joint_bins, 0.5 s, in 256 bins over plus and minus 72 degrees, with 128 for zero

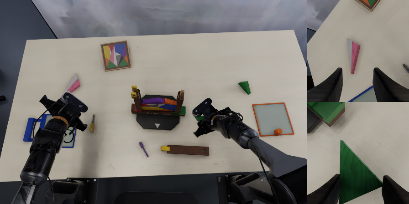R joints 22 84 -31 -4 22 -12, 253 -207 70, 34 9 -94, 56 -82 13, 47. L joints -3 57 -35 20 27 24, 286 296 217, 75 9 -66, -44 -66 -60, 33. Camera 7 6 907, 37 0 -93, -3 -100 -1

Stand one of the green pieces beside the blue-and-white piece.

145 119 141 110 103 102 6 125 140 137 162 96 149 88
